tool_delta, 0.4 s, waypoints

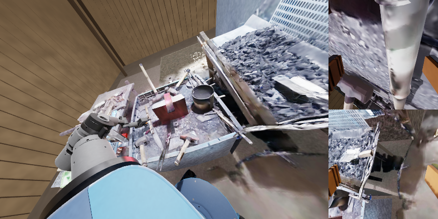R 511 144 -238, 52 62 58, 27 53 -80, 68. L -482 767 583, 32 75 57, -85 49 -16, 64. Base. Head 47 58. Camera 833, -27 71 65, 94 35 0

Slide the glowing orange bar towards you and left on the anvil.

R500500500 L516478470516487513504 B500500500
